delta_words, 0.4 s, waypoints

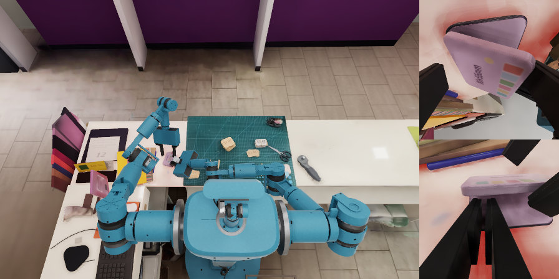R -237 1260 564, -74 61 28, 35 0 94, 4. L -260 1243 614, 1 80 -59, 95 -20 -25, 65. Camera 1284, -2 87 49, 100 3 0

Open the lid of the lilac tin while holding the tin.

R right 2 down 3 tipaway 0 close 1 L left 5 up 10 away 4 tipaway 3 tipleft 11 close 1
